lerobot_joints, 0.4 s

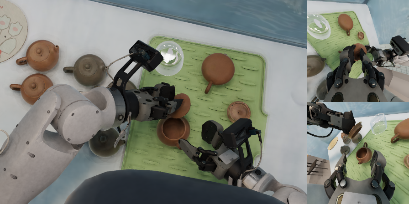R joints -90 -46 52 -106 -34 -16 6, 331 -38 99, 51 82 -25, 65 -56 -52, 76. L joints 81 -73 -68 -113 38 5 -60, 382 18 152, 39 -71 -59, -42 -71 57, 11. Camera 179 18 1012, 22 5 -97, 22 -98 0
{"right_j1.pos": -89.5, "right_j2.pos": -46.3, "right_j3.pos": 52.4, "right_j4.pos": -105.9, "right_j5.pos": -34.0, "right_j6.pos": -16.1, "right_j7.pos": 6.3, "right_grip.pos": 63, "left_j1.pos": 81.3, "left_j2.pos": -72.8, "left_j3.pos": -68.3, "left_j4.pos": -112.8, "left_j5.pos": 37.8, "left_j6.pos": 4.8, "left_j7.pos": -59.7, "left_grip.pos": 9}

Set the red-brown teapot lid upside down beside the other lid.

{"right_j1.pos": -81.3, "right_j2.pos": -52.6, "right_j3.pos": 54.8, "right_j4.pos": -95.0, "right_j5.pos": -3.1, "right_j6.pos": -24.6, "right_j7.pos": 18.8, "right_grip.pos": 63, "left_j1.pos": 85.3, "left_j2.pos": -78.9, "left_j3.pos": -79.3, "left_j4.pos": -97.9, "left_j5.pos": 15.4, "left_j6.pos": -10.9, "left_j7.pos": -53.2, "left_grip.pos": 0}
